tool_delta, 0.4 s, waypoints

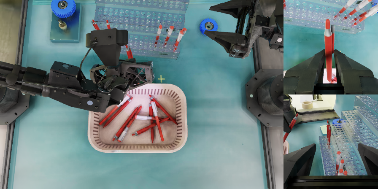R 189 524 306, -96 12 27, 27 -1 96, 63. L -16 592 217, 26 73 63, 95 -30 -4, 11. Camera 793, 2 98 21, 100 -2 0

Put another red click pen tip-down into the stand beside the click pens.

R500500500500500500501 L584459558496569542489
